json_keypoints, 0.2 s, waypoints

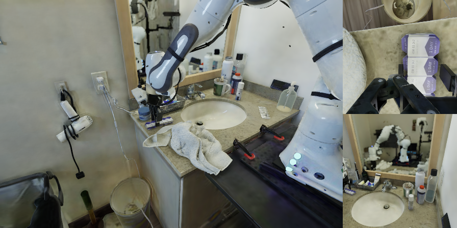R 550 301 23, 1 5 -100, 99 -15 0, 56. Camera -104 622 498, 72 -46 -51, -54 -84 0
{"arm": {"points": [549.3, 294.4, 142.9, 512.9, 306.8, 23.1, 587.6, 295.2, 23.0]}}

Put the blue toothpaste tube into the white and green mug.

{"arm": {"points": [550.7, 292.9, 178.4, 514.5, 305.4, 58.5, 589.1, 293.8, 58.6]}}
